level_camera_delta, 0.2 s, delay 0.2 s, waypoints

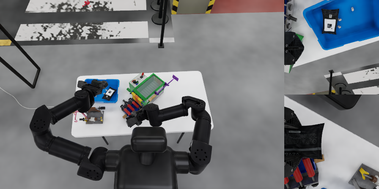R -67 1244 446, -30 94 16, -46 -29 84, 56. L -282 1070 662, 22 79 58, 28 -62 73, 0. Camera 1377, -1 88 47, 100 1 0

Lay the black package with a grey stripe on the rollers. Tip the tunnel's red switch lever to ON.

R440500580506483497475 L500501500500500500501
